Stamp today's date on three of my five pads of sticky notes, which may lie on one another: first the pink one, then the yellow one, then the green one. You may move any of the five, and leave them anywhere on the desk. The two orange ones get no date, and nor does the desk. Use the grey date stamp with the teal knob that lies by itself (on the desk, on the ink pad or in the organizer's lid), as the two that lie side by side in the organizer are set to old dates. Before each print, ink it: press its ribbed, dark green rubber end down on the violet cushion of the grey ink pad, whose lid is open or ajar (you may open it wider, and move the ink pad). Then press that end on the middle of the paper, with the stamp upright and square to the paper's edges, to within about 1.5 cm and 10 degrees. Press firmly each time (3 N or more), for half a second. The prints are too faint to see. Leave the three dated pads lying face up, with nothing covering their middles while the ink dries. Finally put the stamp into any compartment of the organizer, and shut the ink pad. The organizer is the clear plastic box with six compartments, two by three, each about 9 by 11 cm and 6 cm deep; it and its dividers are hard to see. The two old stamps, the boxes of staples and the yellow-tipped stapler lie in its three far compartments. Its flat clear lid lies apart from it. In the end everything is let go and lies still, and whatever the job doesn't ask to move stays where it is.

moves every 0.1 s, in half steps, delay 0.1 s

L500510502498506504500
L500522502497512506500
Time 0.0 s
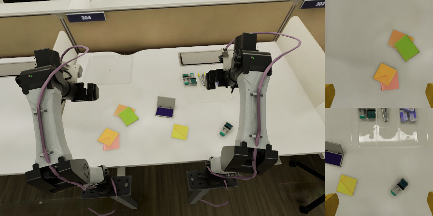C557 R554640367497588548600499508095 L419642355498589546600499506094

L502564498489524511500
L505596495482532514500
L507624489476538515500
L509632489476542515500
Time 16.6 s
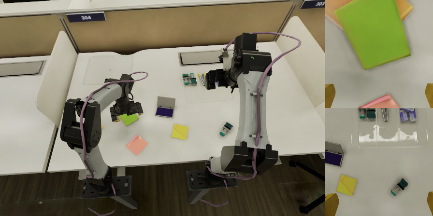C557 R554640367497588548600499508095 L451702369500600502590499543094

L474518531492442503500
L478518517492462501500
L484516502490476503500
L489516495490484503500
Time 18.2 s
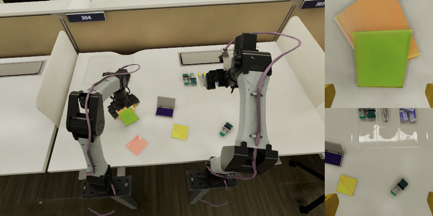C557 R554640367497588548600499508095 L448705374500600499576501565094

hold
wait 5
L501514508502502500500
L502528518506504501500
L504550521506504501500
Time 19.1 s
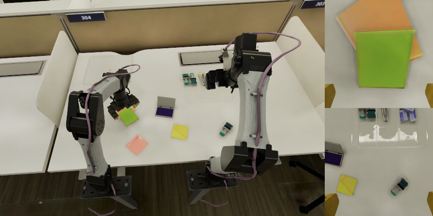C557 R554640367497588548600499508095 L447706374499600498576502565094

L504566521506504501500
L505556513504504500500
L505540509502504500500
L505518513504504500500
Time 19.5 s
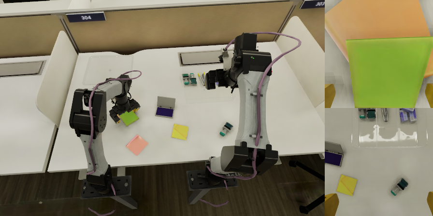C557 R554640367497588548600499508095 L447715373498600495576505565094

L506506515506504501500
L505502513506504499500
L505502513504504498500
L505502511504504498500
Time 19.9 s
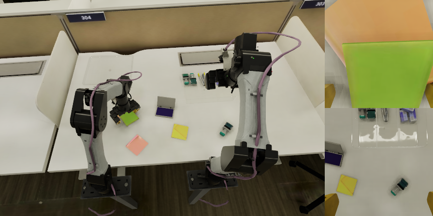C557 R554640367497588548600499508095 L447716374498600496576504565094

L505502511504504498500
L505502511504504498473
L503500506502502500473
L502500502500502500486
L502500500500500500493
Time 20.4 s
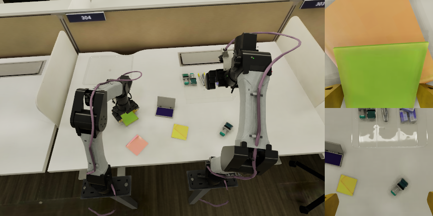C557 R554640367497588548600499508095 L447716375498600498577503564074

L500500500500500500493
L500500500500500500493
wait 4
L501480494498498502505
L499458490496496502500
L531440476496498500500
L565428463500498498500
